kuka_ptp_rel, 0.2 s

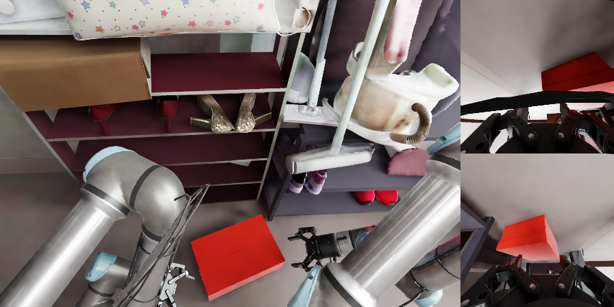R joints 35 -35 134 -141 -57 -153, 334 -293 160, 9 82 -56, -99 11 1, 87. L joints 56 -8 138 -243 -138 61, 234 67 159, -20 -76 -62, 97 -25 0, 87. Camera 76 0 1121, 59 -10 -80, -11 -99 5

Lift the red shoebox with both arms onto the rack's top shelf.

R: PTP_REL {A1 0.10, A2 0.07, A3 0.05, A4 -0.35, A5 0.06, A6 0.33}
L: PTP_REL {A1 -0.13, A2 0.18, A3 -0.13, A4 -0.13, A5 0.02, A6 -0.03}
L: GRIP(87.6)
